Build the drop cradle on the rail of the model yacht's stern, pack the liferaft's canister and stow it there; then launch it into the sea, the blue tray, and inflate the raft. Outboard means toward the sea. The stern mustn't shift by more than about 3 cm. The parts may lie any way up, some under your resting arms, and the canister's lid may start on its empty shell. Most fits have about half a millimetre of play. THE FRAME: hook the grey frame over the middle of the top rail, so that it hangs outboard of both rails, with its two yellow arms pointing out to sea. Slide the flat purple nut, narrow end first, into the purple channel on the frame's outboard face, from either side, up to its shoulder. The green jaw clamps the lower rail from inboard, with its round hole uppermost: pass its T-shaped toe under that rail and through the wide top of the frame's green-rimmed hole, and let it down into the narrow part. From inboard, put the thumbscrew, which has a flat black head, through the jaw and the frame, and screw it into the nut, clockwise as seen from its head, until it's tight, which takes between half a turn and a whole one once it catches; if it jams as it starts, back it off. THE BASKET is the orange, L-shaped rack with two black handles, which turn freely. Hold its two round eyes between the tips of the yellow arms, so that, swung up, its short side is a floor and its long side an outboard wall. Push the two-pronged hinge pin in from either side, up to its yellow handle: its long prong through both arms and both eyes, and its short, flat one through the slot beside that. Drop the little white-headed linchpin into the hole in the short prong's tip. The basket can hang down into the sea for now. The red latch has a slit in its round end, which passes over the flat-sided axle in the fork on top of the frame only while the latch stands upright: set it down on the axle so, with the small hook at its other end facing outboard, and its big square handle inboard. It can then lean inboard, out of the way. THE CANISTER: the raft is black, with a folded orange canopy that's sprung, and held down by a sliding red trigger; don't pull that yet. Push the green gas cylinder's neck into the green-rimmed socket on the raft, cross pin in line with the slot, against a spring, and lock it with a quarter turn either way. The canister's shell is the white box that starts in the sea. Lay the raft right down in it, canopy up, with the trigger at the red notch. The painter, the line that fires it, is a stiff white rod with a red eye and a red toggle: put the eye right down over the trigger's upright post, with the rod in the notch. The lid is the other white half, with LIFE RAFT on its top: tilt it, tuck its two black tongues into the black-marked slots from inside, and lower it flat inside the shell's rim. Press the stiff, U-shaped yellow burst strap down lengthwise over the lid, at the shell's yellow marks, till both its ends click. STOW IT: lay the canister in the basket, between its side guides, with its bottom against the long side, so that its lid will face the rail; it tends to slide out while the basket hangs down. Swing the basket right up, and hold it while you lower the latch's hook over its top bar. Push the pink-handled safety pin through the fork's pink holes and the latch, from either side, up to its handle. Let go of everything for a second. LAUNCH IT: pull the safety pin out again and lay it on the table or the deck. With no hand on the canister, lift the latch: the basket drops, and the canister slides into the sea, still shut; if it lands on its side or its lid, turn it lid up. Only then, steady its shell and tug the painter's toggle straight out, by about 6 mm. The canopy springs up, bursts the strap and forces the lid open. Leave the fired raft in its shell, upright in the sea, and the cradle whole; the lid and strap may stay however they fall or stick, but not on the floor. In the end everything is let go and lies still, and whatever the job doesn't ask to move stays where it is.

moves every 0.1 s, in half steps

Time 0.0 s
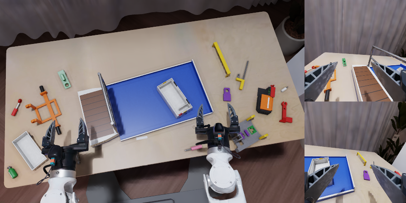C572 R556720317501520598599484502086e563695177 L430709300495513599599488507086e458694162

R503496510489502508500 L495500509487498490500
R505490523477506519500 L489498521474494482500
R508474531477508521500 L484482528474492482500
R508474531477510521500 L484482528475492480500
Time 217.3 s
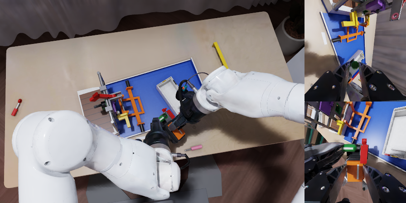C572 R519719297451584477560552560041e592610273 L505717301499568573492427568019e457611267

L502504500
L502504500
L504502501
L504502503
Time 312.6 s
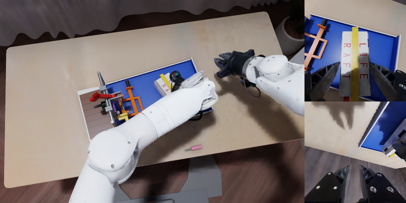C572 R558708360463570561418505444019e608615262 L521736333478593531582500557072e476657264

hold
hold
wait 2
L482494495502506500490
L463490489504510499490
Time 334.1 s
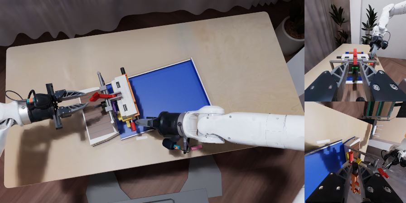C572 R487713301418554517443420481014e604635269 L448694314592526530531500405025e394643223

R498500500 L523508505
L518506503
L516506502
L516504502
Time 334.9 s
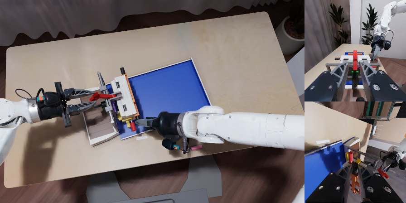C572 R487713301418554516443420481014e604635269 L454696315592526530531500405025e395644225

L506502499500500500484
L504502499500500500484
L502502498500502500491
hold
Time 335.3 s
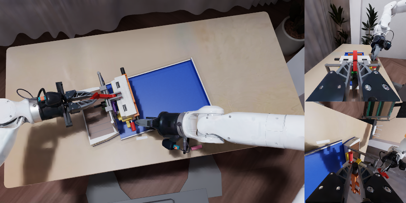C572 R487713301418554516443420481014e603635269 L455696315592526530531500405010e395644225

hold
hold
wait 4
L506492501496500514500
L512482504492500525500
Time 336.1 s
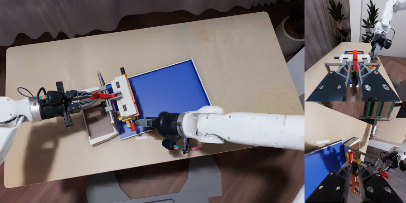C572 R487714301418554516443420481014e603635269 L455696315590533529531499405010e395643225

L520472505492500529500
L523470505494500527500
L527470508494502527500
L527474508494502527500
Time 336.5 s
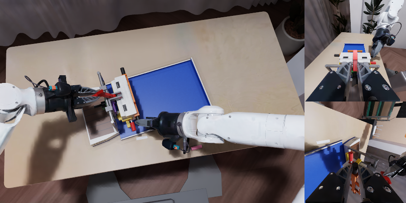C572 R487714301418554516443420481014e603635269 L458693316580554526532499405010e394636225

L529474508494502527500
L529478508492502527500
L531480509494502527500
L531484509494502529500
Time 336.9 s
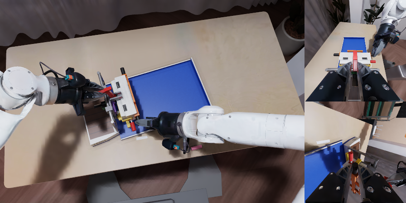C572 R487714301418554516443420481014e603635269 L462690318567571522532499405010e396632230

L531488509492502529500
L531490509492502527500e524486542
L529494508492502527500e526486542
L531496509492502527500
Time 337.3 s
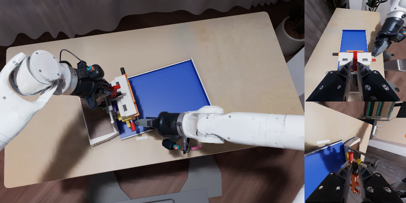C572 R487714301418554516443420481014e603635269 L468689320550585516531500405010e401628239

L527498508492502529500
L525500508492500529500
L525504508492500529500
L525506508492502529500
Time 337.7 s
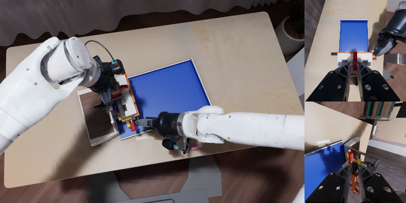C572 R487714301418554516443420481014e603635269 L473690321531595510531501405010e411622249

L523508507490500529500
L521510507490500529500
L519512507492500527500
L517514507492500529500
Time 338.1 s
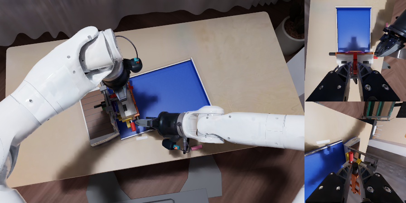C572 R487714301418554516443420481014e603635269 L478693323510599504531501405010e424617258

L515516506490500529500e586464537
L515518506490500529500e594466532
L505510505493500517500
L504508503496498516500
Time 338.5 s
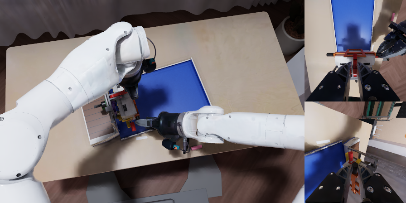C572 R487714301418554516443420481014e603635269 L480696323493600498531500405010e440612264

L504510503493498517500
L508512503493500517500
L502506502497500508500e544482504
L502508500497500508500e544482502
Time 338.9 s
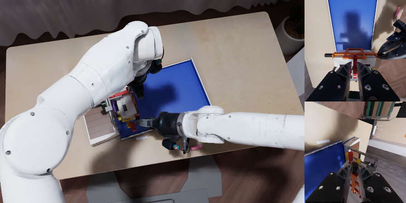C572 R487714301418554516443420481014e603635269 L481699324484599495531500405010e450611266

L500506502496500516500
L502510502496500516500
L502510502496498514500
L500506500497498508500e536498501
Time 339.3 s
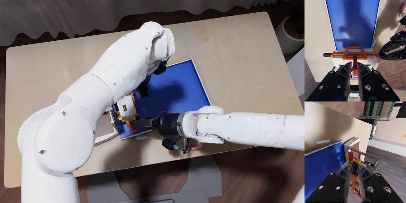C572 R487714301418554516443420481014e603635269 L482700324474596492531500405010e459611267

Le518494499
hold
hold
hold
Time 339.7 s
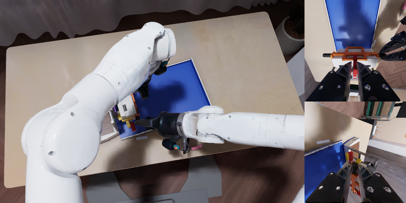C572 R487714301418554516443420481014e603635269 L482701324473596492531500405010e461611267

R500500500500500500514 L500498500500500500509
R500500500500500500509 L500498500500500500509
R500500498500500500506 L500498502500500500506
R501502494
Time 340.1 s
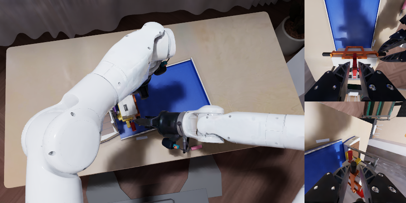C572 R487713302418554517443420481023e603635269 L482701324473596491531500405018e461611267

R501502494
R501502494
R513494494 L506486503
R525486494 L510470503
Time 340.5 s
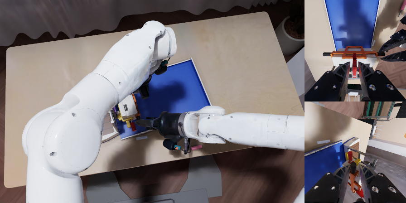C572 R489712301418554517443420481023e605634268 L483699324473596491531500405018e462610267

R531480496 L509462505
R533480495 L507464507
R521488497 L503478505e520480491
R506496499 L500492502e515484494
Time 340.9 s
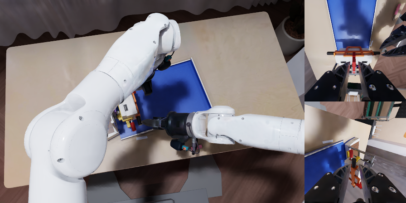C572 R493709300418554517443420481023e610633264 L484694324474596491531499405018e465607265

L493498503
hold
hold
hold
R517510496491510495500
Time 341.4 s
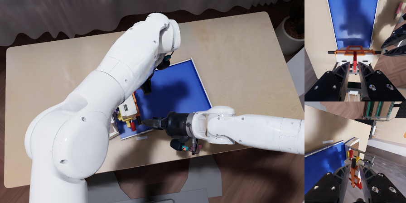C572 R493709300418554517443420481023e610633264 L484694325473596491531500405018e466606265

R533520493481520491500
R542524488477524491500
R544526488475526488500
R542526486475526488500
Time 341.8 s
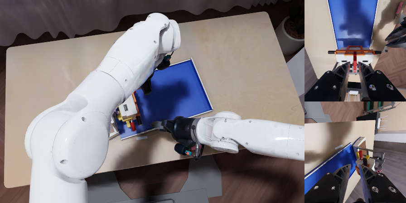C572 R502715298427565521435424507023e614632260 L484694325473596491531500405018e466606265

R542524486477526491500
R542524486477526491500
R544524488475526488500
R542524488475526488509
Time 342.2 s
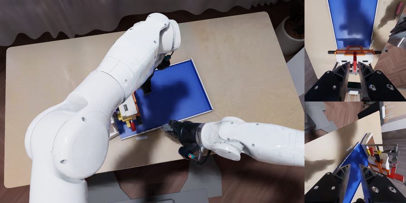C572 R511721295437574522433433533024e617633256 L484694325473596491531500405018e466606265

R542524488477526489509
R542524486477526489505e513510482
R542524488475526490500e513512482
R542524488475526490500
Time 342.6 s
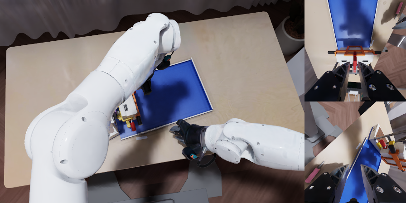C572 R520726292447583519436447556031e619634253 L484694325473596491531500405018e466606265

R544526490477526489500
R544526490477526489500
R544526490477526489500
R544526490477528489500
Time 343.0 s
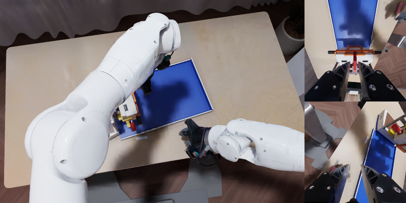C572 R528730290456589514444461573031e620634252 L484694325473596491531500405018e466606265

R544526490477528489500
R544526490475526488500
R544526490475526488500
R539524494479524491500
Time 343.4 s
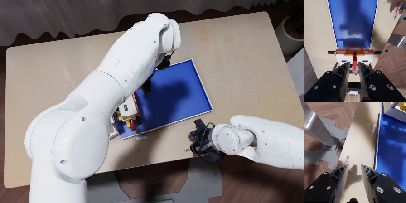C572 R537736287466594505457479588031e620635251 L484694325473596491531500405018e466606265

R533522493483520491500
R529518496487516492500
R514510498492508497500
R512508498492508497500
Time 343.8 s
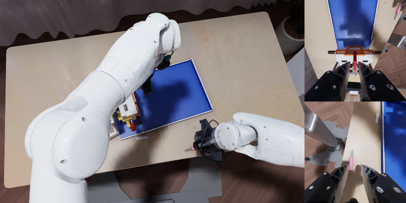C572 R543739286471596499467491594031e620635252 L484694325473596491531500405018e466606265

R513508496492510497500
R514508498492508497500
R512508498492508497500
R512508500495508495500
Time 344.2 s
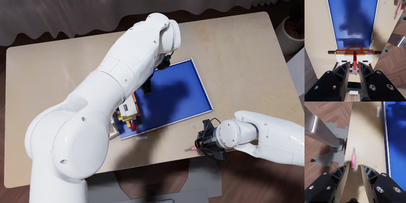C572 R545741285473596496472497596031e619636252 L484694325473596491531500405018e466606265

R512508498495508495500
R510508497494506497500e501510496
R506504501
hold
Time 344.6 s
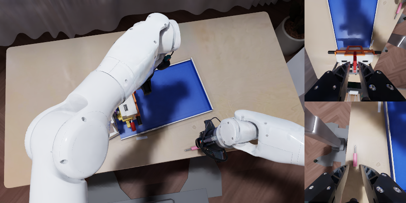C572 R547742284475597494475500597031e619637252 L484694325473596491531500405018e466606265

hold
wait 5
R496512499
R494522497
R493524495
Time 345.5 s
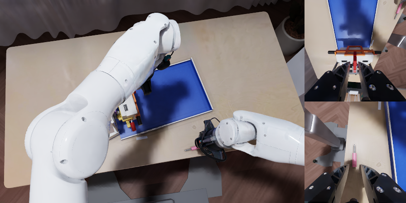C572 R547744285475597494476499597031e619638253 L484694325473596491531500405018e466606265

R493518495
R494516497
R494516497
R494516497
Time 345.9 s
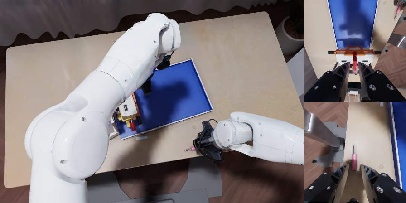C572 R546747285475597494476499597031e617639254 L484694325473596491531500405018e466606265

R495514495
R495510495
R497508495
R496506497498500502469
